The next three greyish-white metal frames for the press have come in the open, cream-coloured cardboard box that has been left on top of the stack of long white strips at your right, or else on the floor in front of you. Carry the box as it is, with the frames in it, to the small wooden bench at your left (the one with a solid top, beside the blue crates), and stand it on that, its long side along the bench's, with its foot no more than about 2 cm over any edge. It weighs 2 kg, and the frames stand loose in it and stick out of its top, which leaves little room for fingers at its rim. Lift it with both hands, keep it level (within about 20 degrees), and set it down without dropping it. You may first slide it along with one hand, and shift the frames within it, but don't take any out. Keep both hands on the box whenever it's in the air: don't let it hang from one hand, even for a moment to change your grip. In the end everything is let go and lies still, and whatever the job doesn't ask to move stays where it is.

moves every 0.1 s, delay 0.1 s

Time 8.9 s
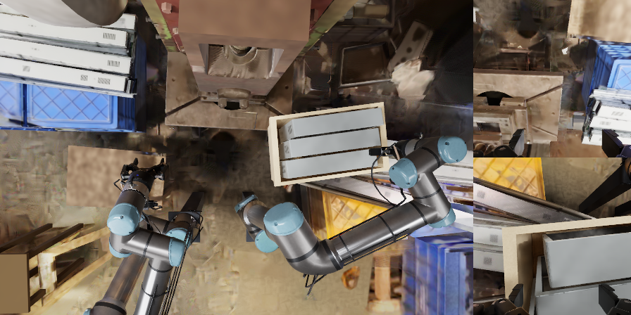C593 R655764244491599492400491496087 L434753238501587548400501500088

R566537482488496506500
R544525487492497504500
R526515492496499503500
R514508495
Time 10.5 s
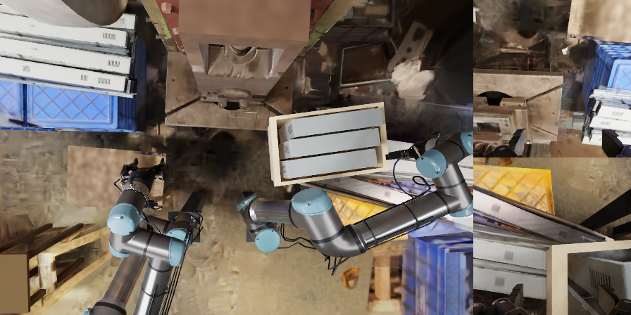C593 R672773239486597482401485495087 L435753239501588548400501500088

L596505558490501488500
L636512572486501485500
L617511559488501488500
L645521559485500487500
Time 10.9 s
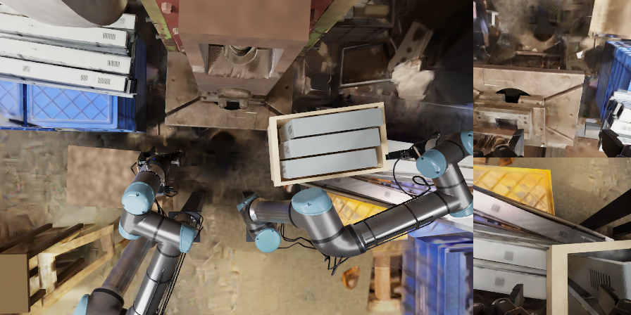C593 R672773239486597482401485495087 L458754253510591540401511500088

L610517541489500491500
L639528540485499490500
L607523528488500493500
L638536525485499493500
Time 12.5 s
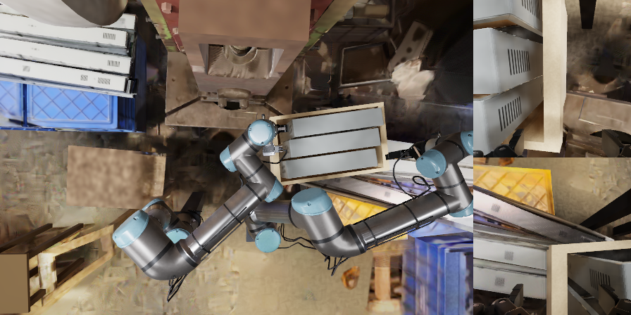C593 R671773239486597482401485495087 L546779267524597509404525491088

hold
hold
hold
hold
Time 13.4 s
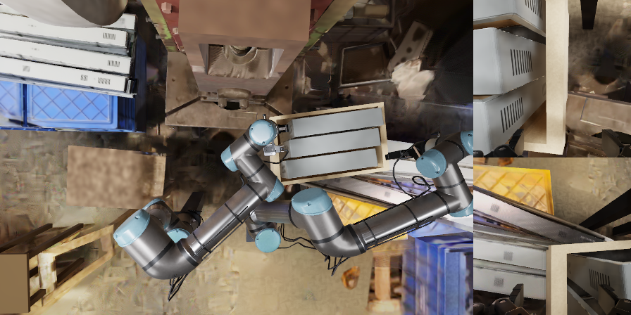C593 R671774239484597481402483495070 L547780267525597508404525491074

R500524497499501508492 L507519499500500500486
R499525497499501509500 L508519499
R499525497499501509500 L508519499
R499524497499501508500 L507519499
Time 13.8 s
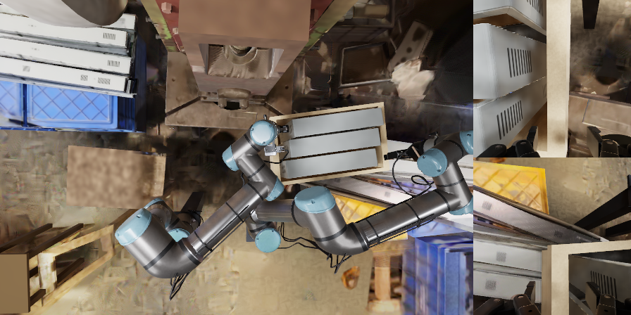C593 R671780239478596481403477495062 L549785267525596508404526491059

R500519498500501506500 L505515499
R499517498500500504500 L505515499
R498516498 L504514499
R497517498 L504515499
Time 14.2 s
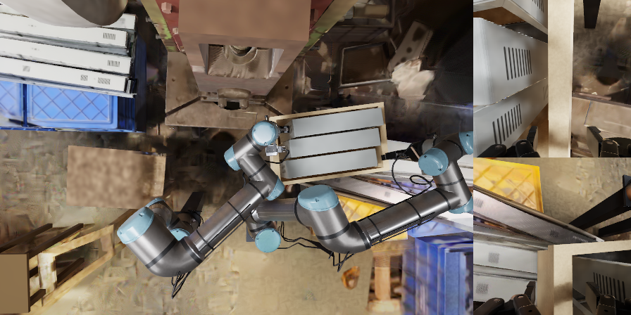C593 R670784238474594480404472496062 L551788267525596508404526491059

R497516498 L504514499
R497514498 L503514499
R497512498 L503513500
R497511498 L502512500
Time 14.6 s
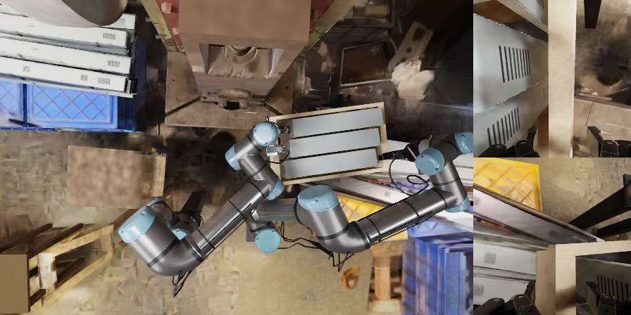C593 R670788238473594480404472496062 L551791266525596508404526491059

R497509498 L502511500
R498508499 L502510500
R498507499 L502509499
R498507499 L502508499
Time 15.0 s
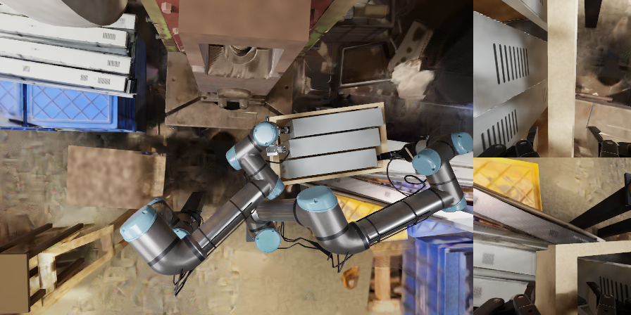C593 R669790238473594480404472496062 L552794266525596508404526491059

R498507499 L502507499
R498506499 L501507500
R499505499 L501506500
R499505499 L501506500
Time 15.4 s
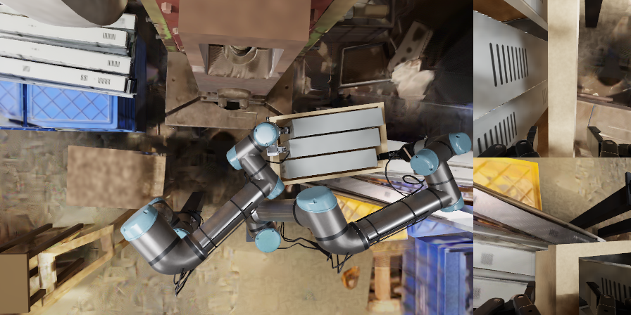C593 R669791237473594480404472496062 L552795266525596508404526491059

R499504499 L501506500
R499504499 L501505500
R499504499 L501505499
R499504500 L501505499
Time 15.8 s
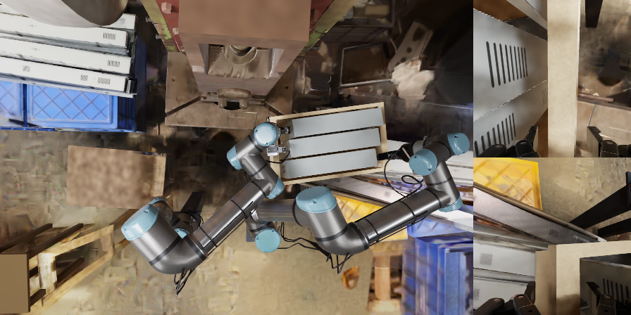C593 R668792237473594480404472496062 L553796266525596508404526491059

R499504500 L501505499
R499504500 L500505500
R499504500 L500505500
R499504499 L500505500
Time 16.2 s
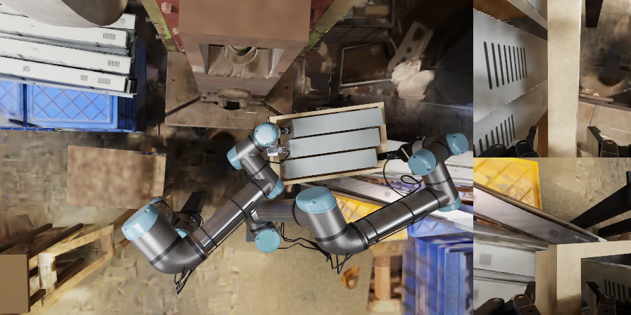C593 R668793237473594480404472496062 L553797266525596508404526491059

R499504499 L501505500
R499503500 L501504500
R499502500 L500503500
L500502500
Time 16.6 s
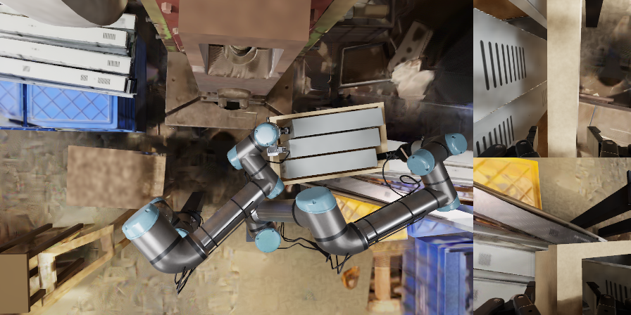C593 R668794237473594480404472496062 L553798266525596508404526491059

hold
hold
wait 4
R500500500500500500460 L500500500500501500460
R500500500500500500460 L500500500500501500460
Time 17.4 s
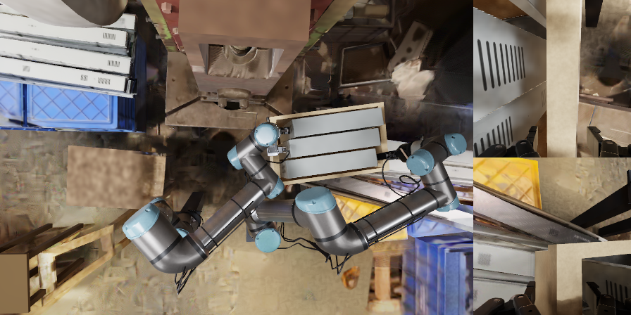C593 R668794237473594480404472496062 L553798266525597508404525491059

R500500500500500500460 L500500500500501500460
hold
R500500500500500500460 L500500500500500500460
R500500500500500501464 L500500500500500500467
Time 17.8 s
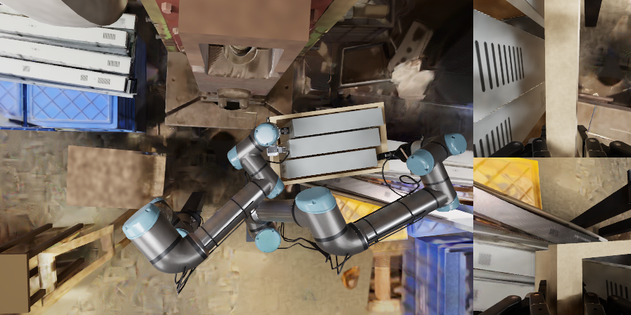C593 R668794237473594480404472496036 L553799266525597508404525492033

R500500499500500501464 L500500500500500500467
R500500499500500501464 L500500500500500500467
hold
hold
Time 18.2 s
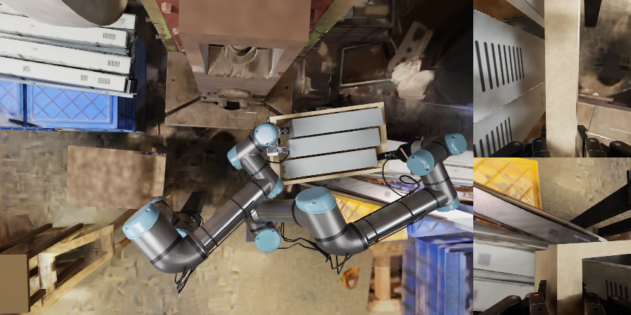C593 R668794237473594480404471496036 L553799266525597508404525492033

hold
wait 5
R495492501501500499490 L495490499502499500490
R489484501503500499490 L490481499504499500490
R480472502505499499490 L481466498506499500490
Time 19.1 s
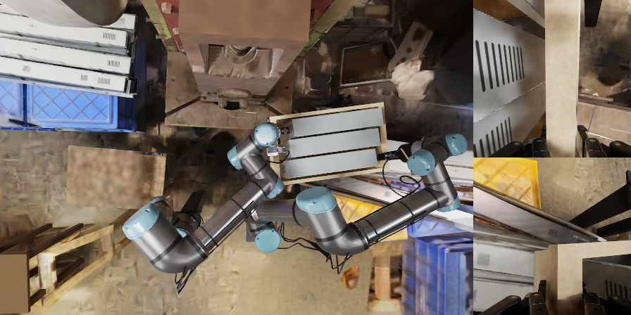C593 R667794237472594481404471496036 L553798266524597509404525491033

R473459502508499499490 L473452497508498499490
R465450502509498499490 L465442495509498499490
R459445502509498500490 L459435493510498499490
R454442502509497500490 L453432491509498500490
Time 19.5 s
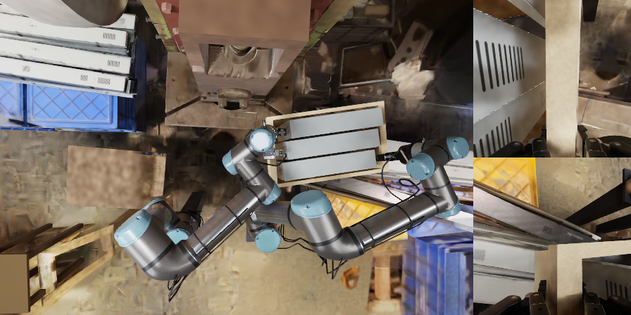C593 R661785237473595486404472493036 L546787265524596515404526492033

R450441501508497501490 L450430490508498500490
R447443500507497501490 L447433489507498501490
R446444500506497501490 L445435489506498501490
R448450499504498501490 L448443489504498501490
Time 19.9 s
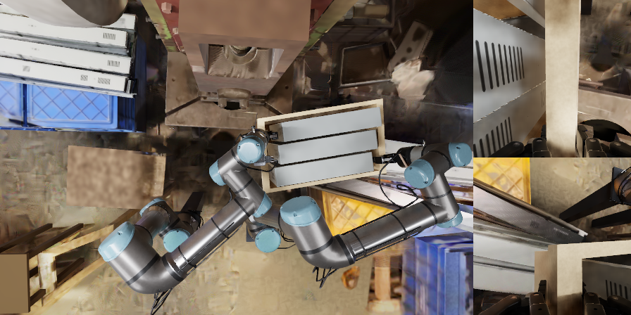C593 R650771237472596491405471489036 L534771262523595521404526491033

R451456498503498501490 L451450490503498500490
R463468498 L464464493
R475478499 L476476495
R485487500 L486485498
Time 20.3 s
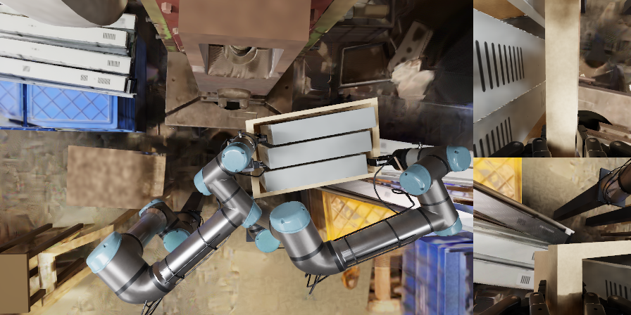C593 R640762236471596493405471487036 L524761260522595523404525490033

R492492501 L493491499
R495495501 L496494500
R497496501 L498495500
R498497501 L499496500
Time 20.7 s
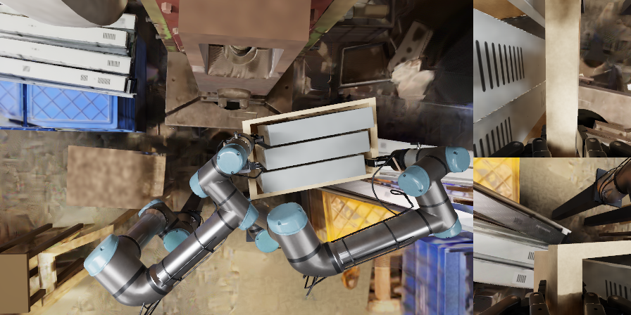C593 R638761236471596493405471487036 L522760260522595524404525490033

R499498501 L500497500
L501498500
hold
hold
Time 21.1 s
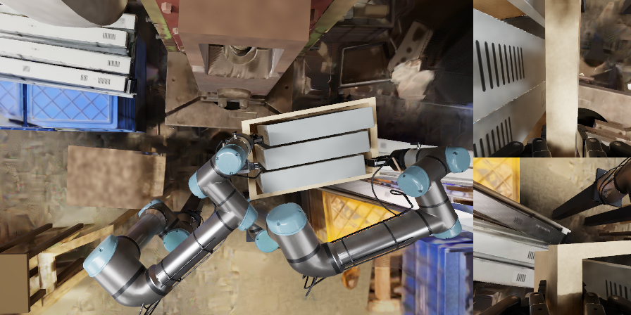C593 R637760236472596493405471486036 L521759260523594524404526490034

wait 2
R481489494499501500490 L483489499499501501490
R462477488497502500490 L465477497497502501490
R457475487497502500490 L461475496497502501490
R460478487497502501490 L463478495497502501490
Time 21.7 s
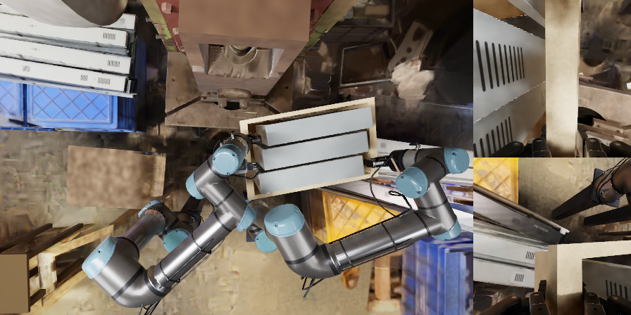C593 R632756235472596493405471488036 L517755260523595523404525491034

R467482489497502501490 L470484495497502500490
R473486491 L475488496
R476488492 L478490497
R477490492498501500490 L480491497498502500490
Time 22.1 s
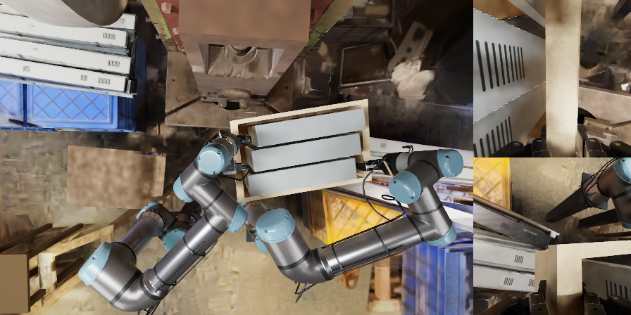C593 R625752233472596492405471489036 L510751259523595521404525492034

R478490492 L481491497
R480491493 L482492497
R480491493498501500490 L482493497
R480492493 L482493497498501500490
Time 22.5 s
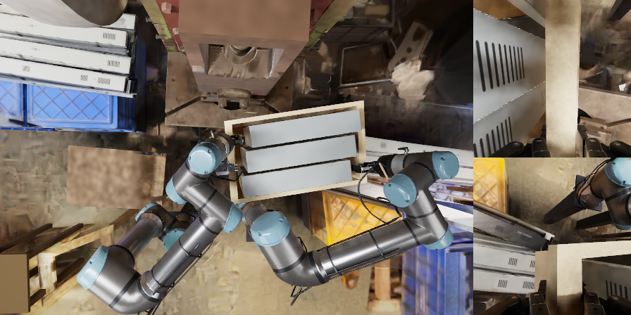C593 R619749231472596491405471490036 L504748258523595520403525492034

R479492493 L482494497
R479492493498502500490 L481494497
R478492493 L481494497498501500490
R478492493 L481494497
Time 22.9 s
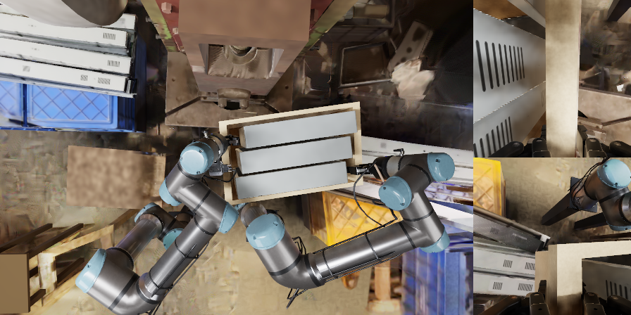C593 R614747229472595490405471492036 L499746257523595519403525493034

R478492493 L481494498
R479492493 L482495498498502500490
R479493493499501501490 L482495498
R479494493 L481496497
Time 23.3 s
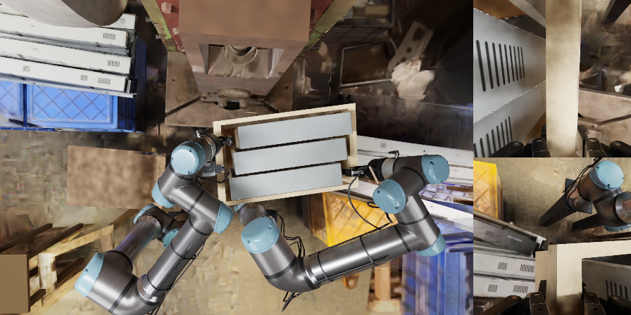C593 R609744228472595489404471493036 L495744257524595518403525494034

R478494494 L481497497
R477495494499501500490 L480497497
R477495494 L480497497499501500490
R477495493 L479497497
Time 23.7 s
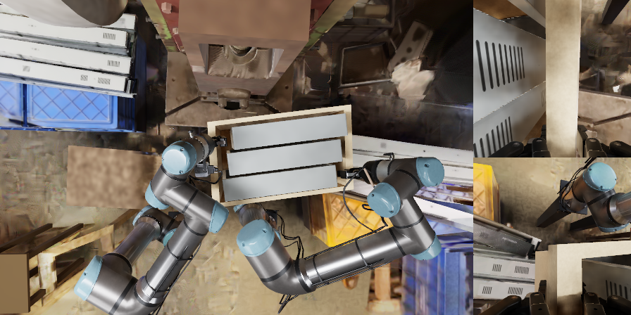C593 R604743226472595489404471494036 L489743256524596518403525494034

R477495493499501500490 L480497497
R478495494 L481497497498502500490
R478496494 L481498497
R478497494499502501490 L480498497
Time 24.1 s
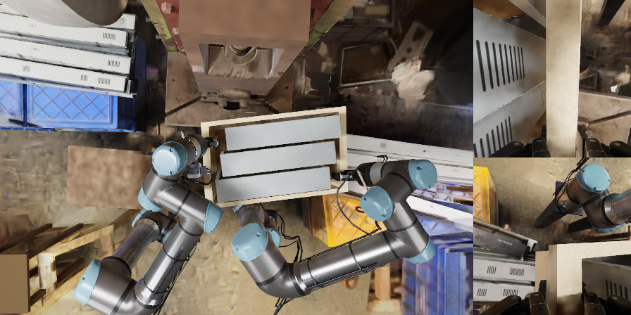C593 R599741225472595489404472494036 L485742256524596517403525495034

R477497494 L480499497
R477497494 L479499497
R476498494 L479499497
R476498494 L479499497499501500490
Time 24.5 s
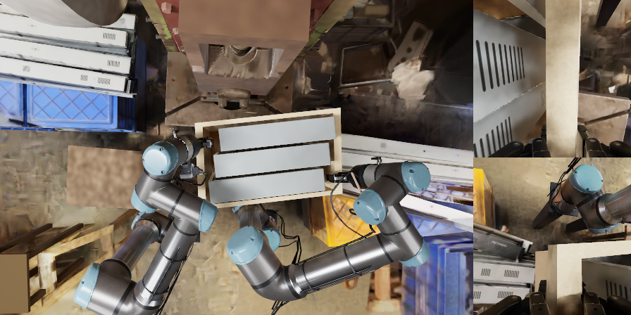C593 R593740223472595489404471496036 L479741255524596516403525496034

R476498494 L479500497
R477498494 L480500497
R477499494500501500490 L480501497
R477500494 L480501497499501500490
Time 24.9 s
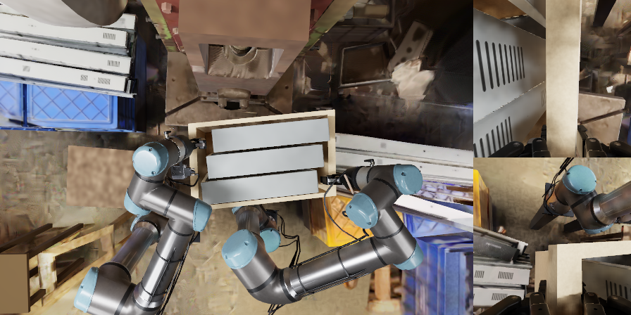C593 R587739221472595489404471496036 L474740254524596516403525496034

R477501494 L479502497
R477501494 L479502497500502500490
R476501495 L479502497
R476501495500501501490 L479502497
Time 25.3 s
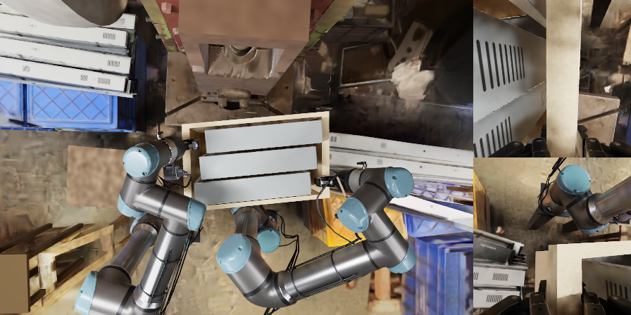C593 R583739220472595489404472497036 L469740254524596516403525497033

R476502495 L478503497
R477502495 L480503497
R477502495 L479504497
R477503494 L479504496
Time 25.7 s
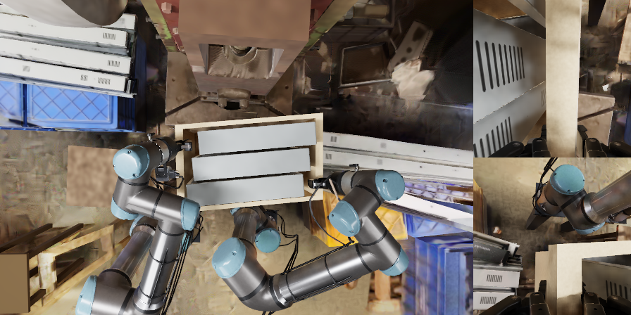C593 R577739219472595489404472497036 L464739253524596517403525498033

R477503494500501501490 L479505496
R476504494 L479505496499501500490
R476504495 L479506497
R476504495 L478506497
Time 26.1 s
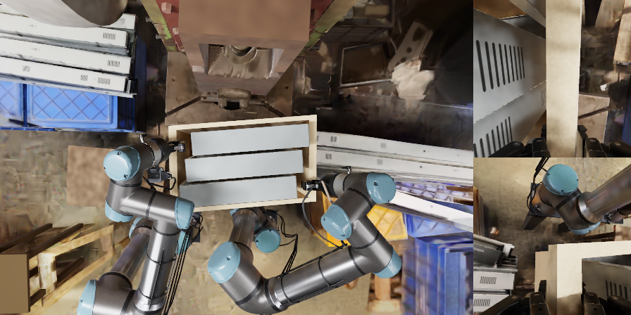C593 R571739217472595490404471498036 L458739252524596517403525498033

R476504495500501500490 L478506497
R477504495 L479506497
R478504495 L480506497499501500490
R478505495 L480507496
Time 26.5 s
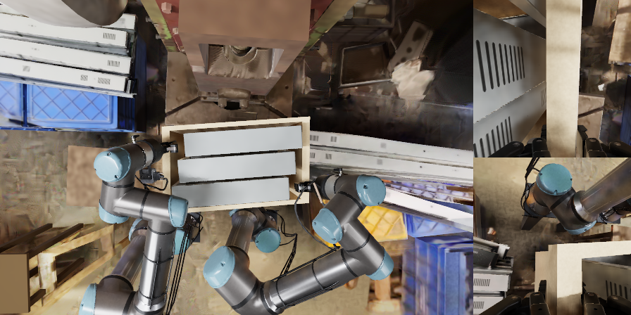C593 R565740215472595490404472499036 L452740252524596517403525499033

R478505496500501501490 L480507496
R477506496 L479508496
R477506496 L479508496498501499490
R476506496 L478508496
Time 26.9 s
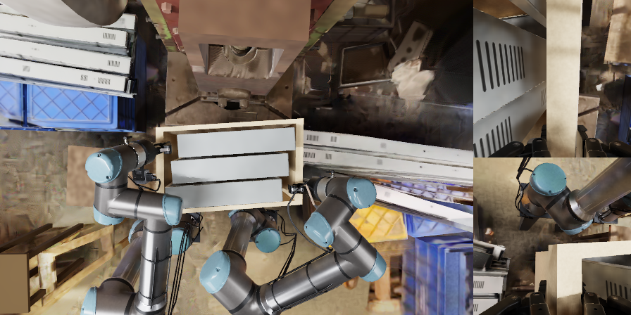C593 R559741214472595490404471499036 L447741251524596517403525499033

R476506496 L478508497
R478506496500501500490 L480509497
R478506496 L480509497499501500490
R478507496 L480510497
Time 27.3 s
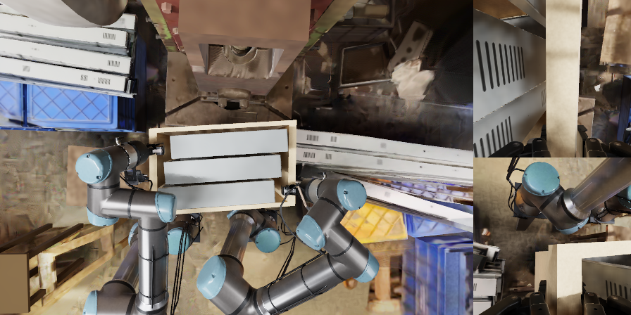C593 R554742213471595490404471500036 L441742250525595516403525500034

R478507496 L480510497
R477508496 L479510497
R477508496 L479510497
R477508496500501501490 L479511497
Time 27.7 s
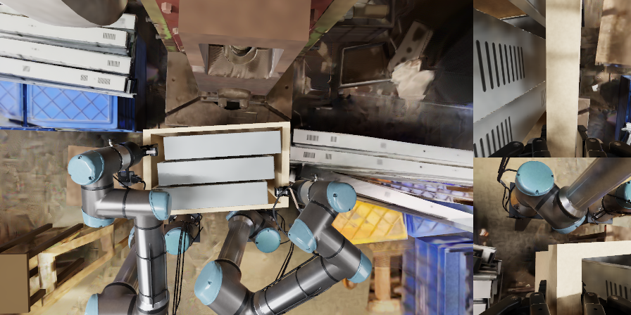C593 R548743212472595491404472500036 L436743249525596516403525501033

R477508496 L479511497498501499490
R478507496 L480511498
R478508497 L480511498
R479508497 L480511497
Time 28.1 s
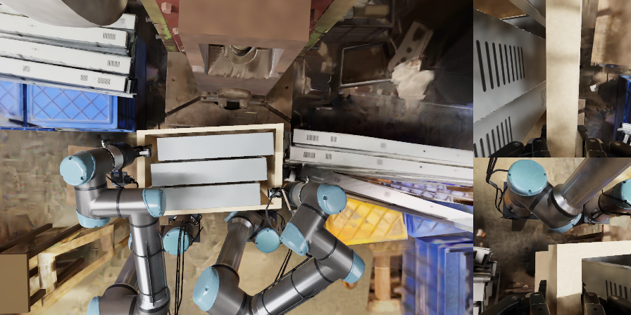C593 R543744210471595491404471501036 L431745249525595516403525501034

R478509497 L480512497
R478509497499501500490 L480512497
R478509497 L480513497
R478509497 L479513497
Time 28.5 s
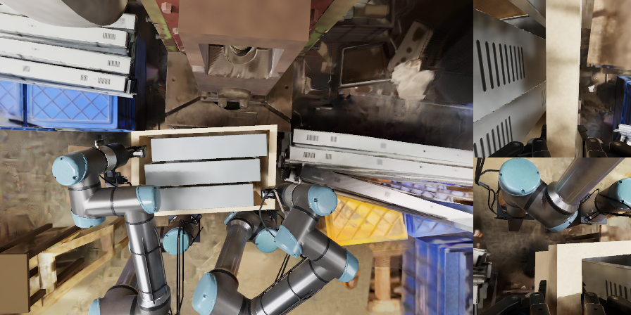C593 R537746209471595491404471501036 L425747248525596516403525501034

R478510497 L479512497499501500490
R479509497 L480512497
R479510497 L481512498
R479510497 L481513498
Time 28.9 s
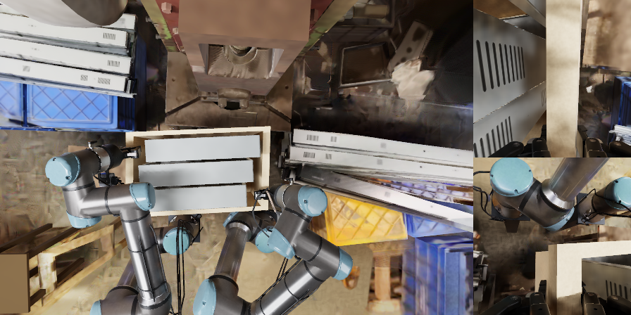C593 R532748208472595490404472502036 L420749247525596516403525502034

R478510497 L480513498
R478511497 L480513497
R478511497 L479514497
R478511498 L479514497
